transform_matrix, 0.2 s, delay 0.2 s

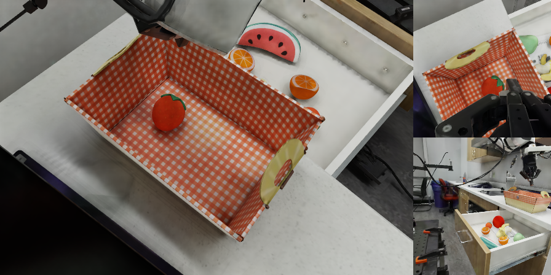R 732 0 169, -2 -38 -93, -95 29 -10, 0. Camera 921 239 519, -32 -32 -89, -74 67 2
matrix: -0.302 -0.953 -0.015 0.732 -0.881 0.286 -0.377 0.000 0.364 -0.100 -0.926 0.169; gripper: 0.000

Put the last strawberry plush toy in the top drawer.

matrix: -0.444 -0.896 -0.016 0.746 -0.845 0.424 -0.326 0.005 0.299 -0.131 -0.945 0.148; gripper: 0.043
